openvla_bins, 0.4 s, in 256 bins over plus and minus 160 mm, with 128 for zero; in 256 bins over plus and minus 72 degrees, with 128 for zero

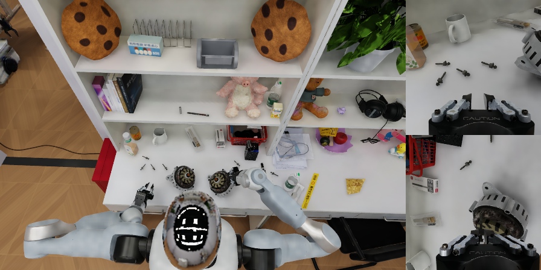R 136 214 1293, -29 10 95, 13 99 -6, 10. L -298 283 1390, 10 -35 93, 96 29 1, 22. Camera 1368, 1 -57 -82

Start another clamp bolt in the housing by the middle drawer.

95 159 128 124 121 157 0 126 95 144 128 124 106 57
